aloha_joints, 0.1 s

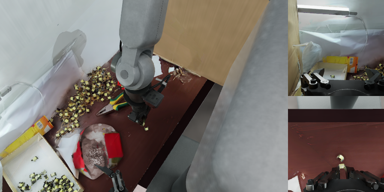R joints 37 73 -117 112 2 -7 -36, 265 -69 40, -9 3 -100, 12 99 2, 14. L joints 124 -69 -30 -135 -7 -1 -8, 292 191 218, 94 -15 -31, -16 -99 -2, 89. Camera 122 195 842, 21 -40 -89, -89 -46 0
[2.171, -1.212, -0.517, -2.361, -0.126, -0.013, -0.131, 1.00, 0.639, 1.278, -2.035, 1.956, 0.027, -0.123, -0.622, 0.16]

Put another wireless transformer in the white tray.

[2.171, -1.212, -0.517, -2.361, -0.126, -0.013, -0.131, 1.00, 0.676, 1.287, -1.962, 1.941, 0.076, -0.092, -0.684, 0.04]
